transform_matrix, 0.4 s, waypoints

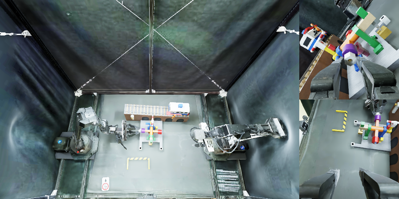R -27 -237 284, -6 59 -81, 99 12 1, 33. L 87 84 93, -3 -100 -2, -63 4 -77, 19. Camera -228 7 1228, 44 0 -90, 0 -100 0
right matrix: -0.099 0.993 -0.062 -0.027 0.802 0.116 0.586 -0.237 0.590 0.008 -0.808 0.284; gripper: 0.033
left matrix: -0.775 -0.631 -0.034 0.087 0.011 0.039 -0.999 0.084 0.632 -0.775 -0.023 0.093; gripper: 0.019

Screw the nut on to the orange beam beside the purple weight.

right gripper: 0.034
left matrix: -0.935 -0.355 -0.029 0.087 0.018 0.033 -0.999 0.081 0.355 -0.934 -0.025 0.090; gripper: 0.007
